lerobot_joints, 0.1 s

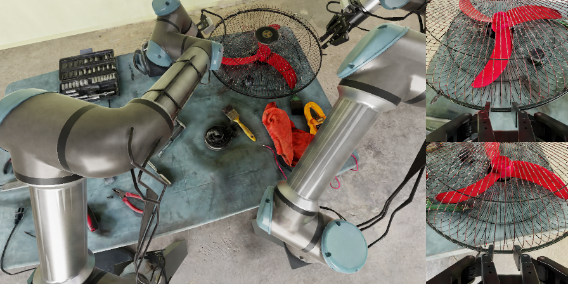R joints 46 -38 49 -88 -70 57, 707 -639 95, 8 39 -92, 98 -22 -1, 37. L joints 58 -41 63 -129 -109 -130, 743 -133 88, 4 -42 -91, -100 -10 0, 37. Camera 148 4 757, 33 -8 -94, -25 -97 0
{"right_j1.pos": 46.4, "right_j2.pos": -37.7, "right_j3.pos": 48.9, "right_j4.pos": -88.0, "right_j5.pos": -70.0, "right_j6.pos": 57.3, "right_grip.pos": 42, "left_j1.pos": 57.6, "left_j2.pos": -40.8, "left_j3.pos": 63.4, "left_j4.pos": -128.5, "left_j5.pos": -109.2, "left_j6.pos": -130.4, "left_grip.pos": 43}

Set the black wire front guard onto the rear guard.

{"right_j1.pos": 46.4, "right_j2.pos": -37.5, "right_j3.pos": 48.6, "right_j4.pos": -87.8, "right_j5.pos": -70.0, "right_j6.pos": 57.2, "right_grip.pos": 57, "left_j1.pos": 57.6, "left_j2.pos": -40.8, "left_j3.pos": 63.4, "left_j4.pos": -128.4, "left_j5.pos": -109.2, "left_j6.pos": -130.4, "left_grip.pos": 55}
